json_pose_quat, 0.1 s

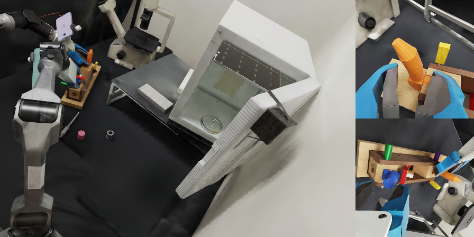R 456 63 153, 58 29 -76, 51 60 61, 41. L 651 183 97, 67 -53 -52, -64 -76 -4, 46. Camera -174 -509 867, 74 13 -66, 47 -80 37
{"right": {"position": [0.456, 0.063, 0.153], "rotation": [0.224, 0.361, 0.867, 0.260], "gripper": 0.041}, "left": {"position": [0.651, 0.183, 0.097], "rotation": [0.151, 0.816, -0.308, 0.466], "gripper": 0.046}}

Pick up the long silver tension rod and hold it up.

{"right": {"position": [0.449, 0.061, 0.159], "rotation": [0.220, 0.360, 0.869, 0.258], "gripper": 0.042}, "left": {"position": [0.635, 0.191, 0.117], "rotation": [0.161, 0.812, -0.300, 0.475]}}
